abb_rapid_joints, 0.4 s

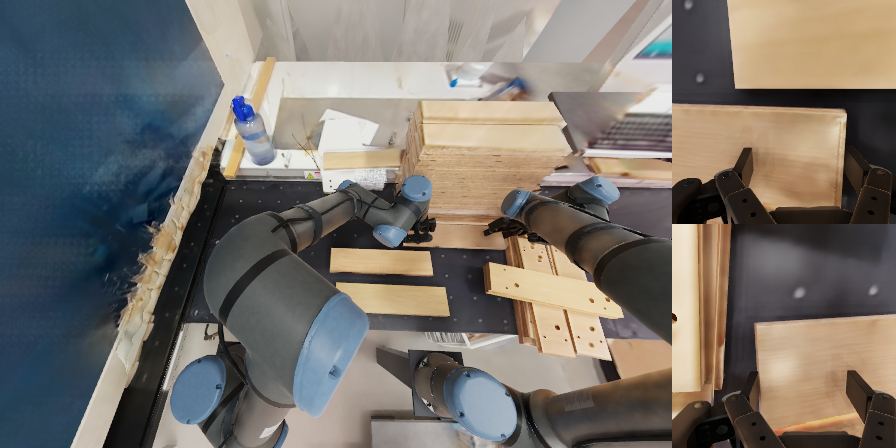R joints -112 -112 -109 -55 104 -203, 468 -568 47, 0 26 -97, 1 97 26, 73. L joints -126 -127 -90 -45 78 143, 460 -266 44, 0 -25 -97, 1 97 -25, 75. Camera 116 -3 811, 44 3 -90, 4 -100 -1
T_ROB_R: MoveAbsJ [-112.3,-112.5,-108.6,-54.7,103.6,-203.2], vmax, fine, tool0;
T_ROB_R: g_MoveTo 72.9;
T_ROB_L: MoveAbsJ [-126.2,-126.7,-90.1,-44.8,78.0,142.6], vmax, fine, tool0;
T_ROB_L: g_MoveTo 75.5;

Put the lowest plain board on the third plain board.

T_ROB_R: MoveAbsJ [-110.2,-108.3,-111.6,-55.5,104.1,-201.2], vmax, fine, tool0;
T_ROB_R: g_MoveTo 72.5;
T_ROB_L: MoveAbsJ [-125.2,-122.4,-94.3,-44.8,77.6,143.7], vmax, fine, tool0;
T_ROB_L: g_MoveTo 74.7;
